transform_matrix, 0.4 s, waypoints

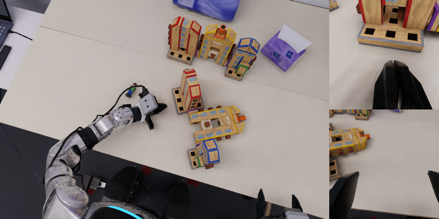R 240 -306 143, 87 23 -44, 25 -97 0, 82. L 372 92 22, 68 -59 -44, -66 -75 0, 2. Camera 137 -22 857, 26 12 -96, 43 -90 0
right matrix: 0.421 0.255 0.870 0.240 0.111 -0.967 0.230 -0.306 0.900 -0.001 -0.436 0.143; gripper: 0.082
left matrix: 0.332 -0.656 0.677 0.372 -0.291 -0.755 -0.588 0.092 0.897 -0.002 -0.442 0.022; gripper: 0.002

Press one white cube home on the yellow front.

right matrix: 0.422 0.255 0.870 0.241 0.111 -0.967 0.230 -0.306 0.900 -0.001 -0.436 0.143; gripper: 0.083
left matrix: 0.322 -0.649 0.689 0.377 -0.280 -0.761 -0.585 0.093 0.904 -0.005 -0.427 0.028
